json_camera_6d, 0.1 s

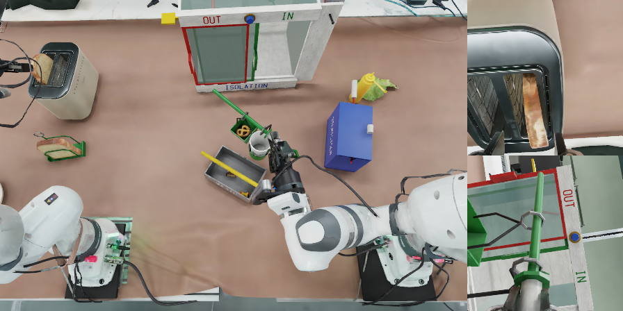R 115 -50 787, -20 -91 37, 16 -40 -90, 18. L -709 -299 934, 6 -28 96, -100 -8 4, 43. Camera 1037, -1 -33 -94
{"right": {"position": [0.115, -0.050, 0.787], "rotation": [-0.967, 0.121, -0.226, 0.160, -0.404, -0.901], "gripper": 0.018}, "left": {"position": [-0.709, -0.299, 0.934], "rotation": [-0.061, 0.958, 0.279, -0.996, -0.075, 0.039], "gripper": 0.043}}

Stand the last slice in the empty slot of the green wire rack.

{"right": {"position": [0.115, -0.050, 0.787], "rotation": [-0.967, 0.121, -0.225, 0.159, -0.404, -0.901], "gripper": 0.000}, "left": {"position": [-0.709, -0.318, 0.935], "rotation": [-0.020, 0.963, 0.269, -0.999, -0.027, 0.023], "gripper": 0.044}}
